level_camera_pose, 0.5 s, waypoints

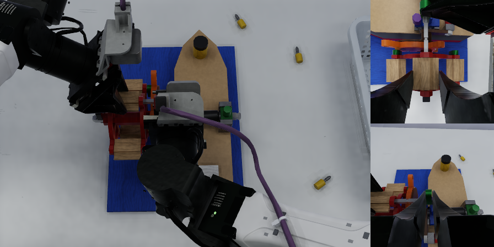R -8 669 310, -2 10 99, 100 -2 2, 9. L -93 683 316, 78 63 -7, 2 -13 -99, 35. Camera 860, 1 93 37, 100 -1 0
R498667328498510599600498502009 L477671329578563493502487401035

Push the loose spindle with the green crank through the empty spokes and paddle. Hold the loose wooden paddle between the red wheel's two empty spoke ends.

R497668328498511599600498502000 L477671329578562493502487401000
